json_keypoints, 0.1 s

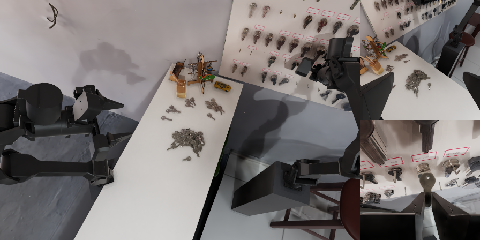R 347 -458 238, 56 -33 -76, -51 -86 0, 6. L 66 213 403, 33 -80 -51, -92 -38 1, 86. Camera -178 49 883, 46 3 -89, 3 -100 -2
{"right": {"points": [279.3, -417.6, 329.0, 353.6, -446.2, 238.3, 340.2, -469.0, 238.4]}, "left": {"points": [27.2, 308.6, 463.7, 17.3, 192.6, 403.3, 115.2, 233.2, 402.4]}}

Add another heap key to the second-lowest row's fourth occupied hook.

{"right": {"points": [281.4, -417.4, 325.9, 353.9, -449.3, 235.2, 343.8, -466.5, 235.4]}, "left": {"points": [27.4, 308.6, 464.0, 17.2, 192.7, 403.4, 115.2, 233.1, 402.4]}}
